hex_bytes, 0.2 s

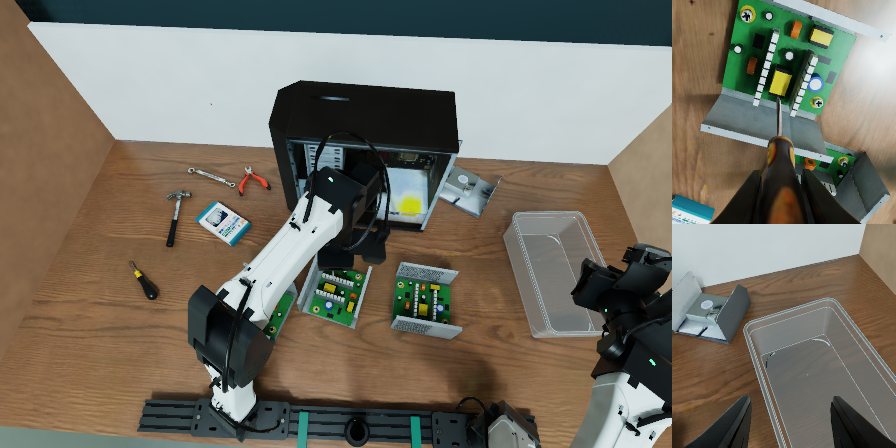R 471 584 241, 28 47 84, 94 5 -34, 39. L -5 660 293, -2 100 1, -1 1 -100, 19. Camera 870, 0 87 50, 100 0 0

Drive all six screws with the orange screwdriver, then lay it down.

8008008008008008009306E88A476C8057F0380FFF
